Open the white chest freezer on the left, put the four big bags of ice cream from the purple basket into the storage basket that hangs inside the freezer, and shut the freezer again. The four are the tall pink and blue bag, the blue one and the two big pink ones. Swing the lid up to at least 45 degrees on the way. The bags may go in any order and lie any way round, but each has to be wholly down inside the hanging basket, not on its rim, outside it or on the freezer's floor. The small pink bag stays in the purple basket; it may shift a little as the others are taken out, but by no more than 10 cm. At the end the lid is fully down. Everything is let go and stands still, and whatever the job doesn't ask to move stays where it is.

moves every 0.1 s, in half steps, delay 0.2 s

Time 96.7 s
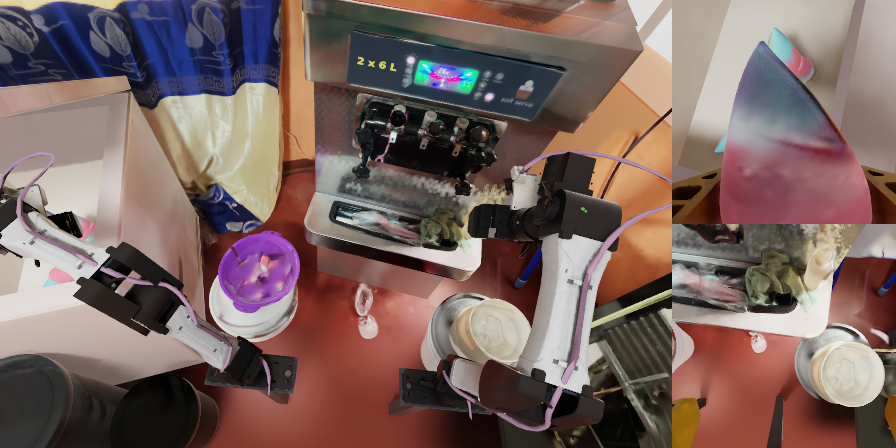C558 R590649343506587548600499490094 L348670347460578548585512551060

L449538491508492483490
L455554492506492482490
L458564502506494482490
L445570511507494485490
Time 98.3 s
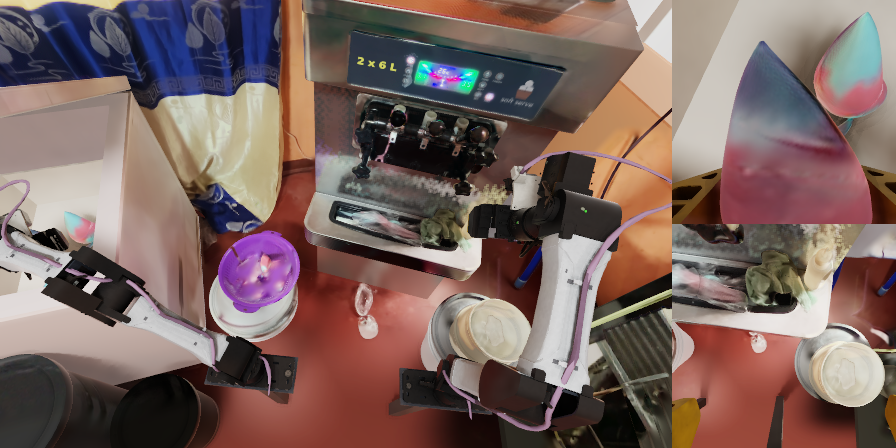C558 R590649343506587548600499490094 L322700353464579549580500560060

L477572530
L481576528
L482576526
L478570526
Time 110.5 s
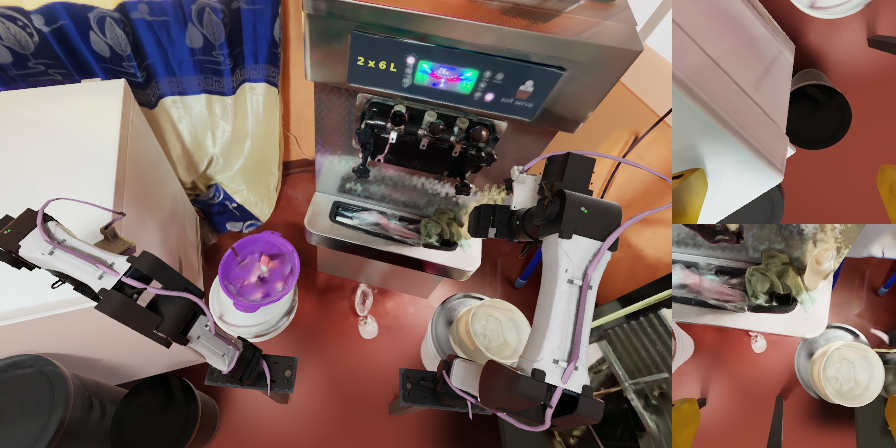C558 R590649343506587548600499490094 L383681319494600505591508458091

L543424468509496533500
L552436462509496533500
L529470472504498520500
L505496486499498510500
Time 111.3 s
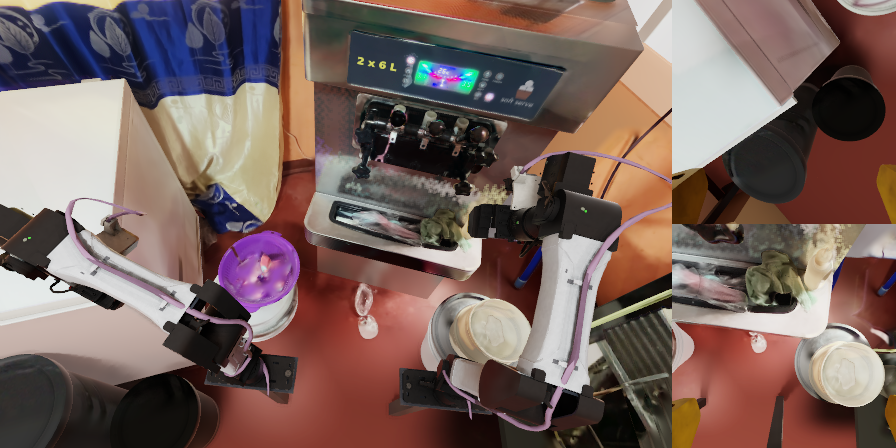C558 R590649343506587548600499490094 L390660315469594516586535462091

L490518497494500497500
L492512497
L496504498
hold
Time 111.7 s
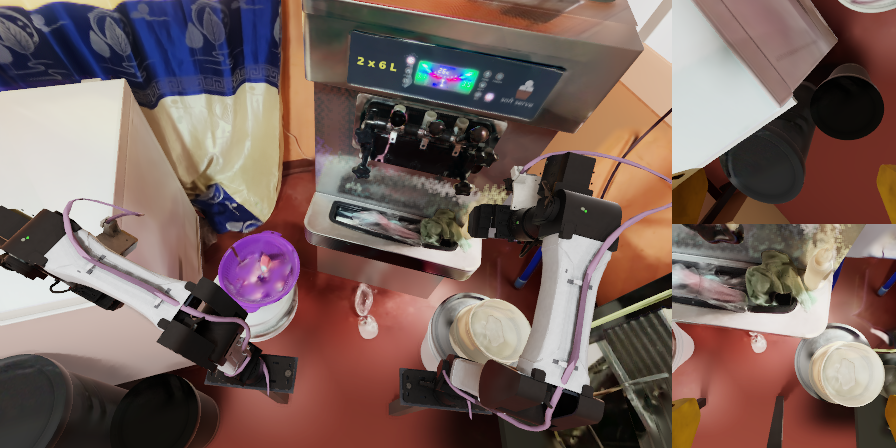C558 R590649343506587548600499490094 L389662315470594514586533462091

hold
hold
hold
hold
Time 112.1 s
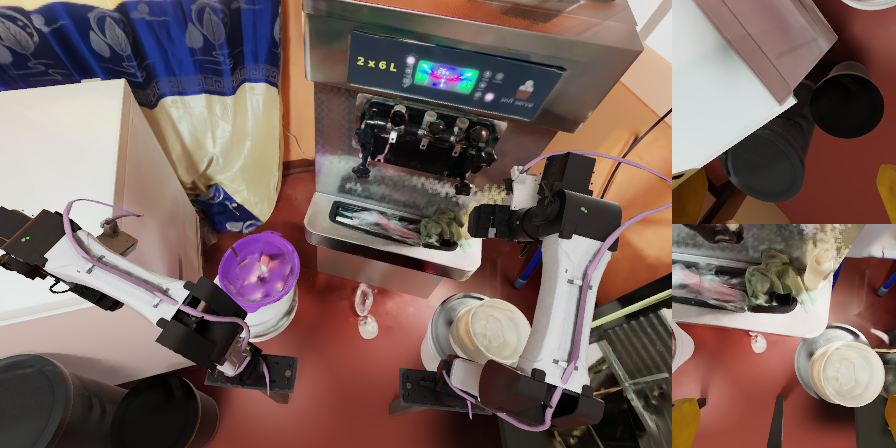C558 R590649343506587548600499490094 L389663315470594514586533461091

hold
hold
hold
hold
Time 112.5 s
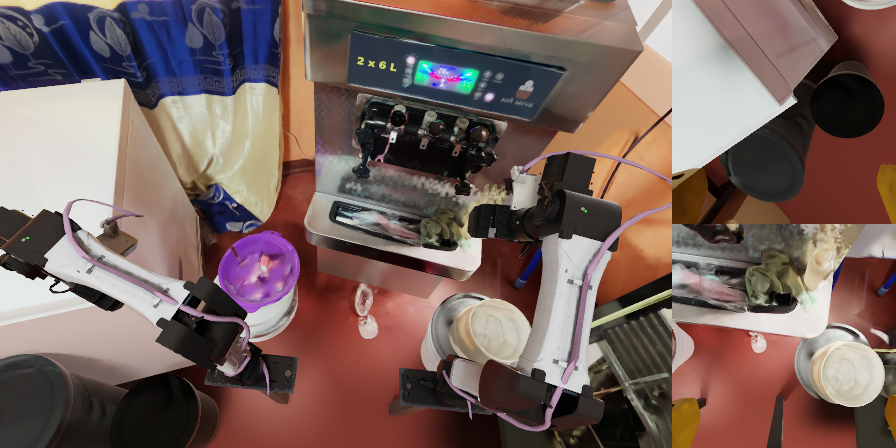C558 R590649343506587548600499490094 L389663315470594513586533461091

hold
hold
hold
hold
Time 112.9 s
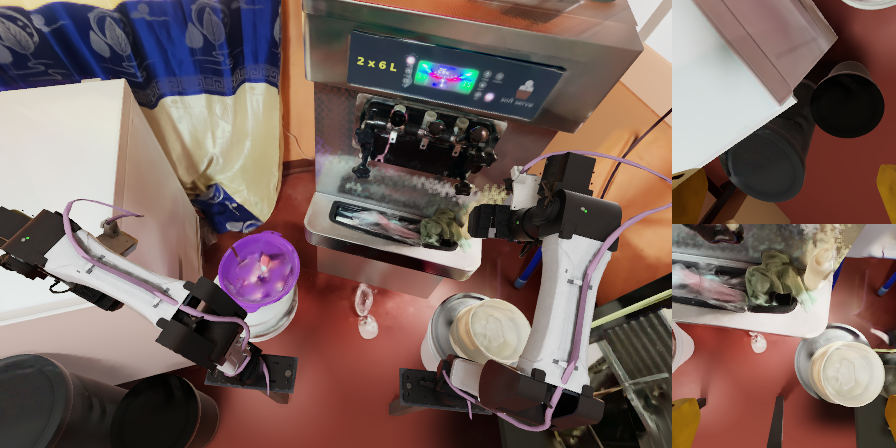C558 R590649343506587548600499490094 L389663315470594513586533461091

hold
hold
hold
hold
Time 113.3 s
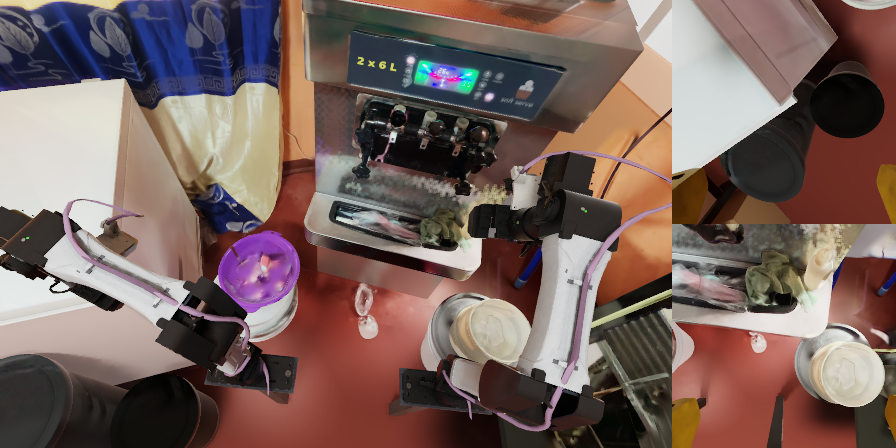C558 R590649343506587548600499490094 L389663315470594513586533461091

done
